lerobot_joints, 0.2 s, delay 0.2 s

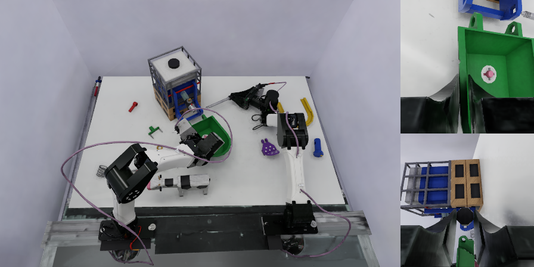R joints 0 160 104 52 -51 90, 608 -149 51, 62 79 -3, -5 0 -100, 22. L joints -54 106 64 -19 -53 -78, 338 52 80, 82 24 -52, 46 -81 35, 10. Camera -169 60 981, 52 -3 -86, -3 -100 2
{"right_j1.pos": 0.5, "right_j2.pos": 160.0, "right_j3.pos": 104.4, "right_j4.pos": 51.9, "right_j5.pos": -51.4, "right_j6.pos": 90.4, "right_grip.pos": 24, "left_j1.pos": -53.8, "left_j2.pos": 105.5, "left_j3.pos": 63.8, "left_j4.pos": -18.6, "left_j5.pos": -52.7, "left_j6.pos": -78.2, "left_grip.pos": 10}

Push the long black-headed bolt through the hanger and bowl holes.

{"right_j1.pos": 0.6, "right_j2.pos": 161.1, "right_j3.pos": 105.5, "right_j4.pos": 55.7, "right_j5.pos": -51.3, "right_j6.pos": 91.1, "right_grip.pos": 0, "left_j1.pos": -53.8, "left_j2.pos": 105.5, "left_j3.pos": 63.8, "left_j4.pos": -18.6, "left_j5.pos": -52.7, "left_j6.pos": -78.2, "left_grip.pos": 0}
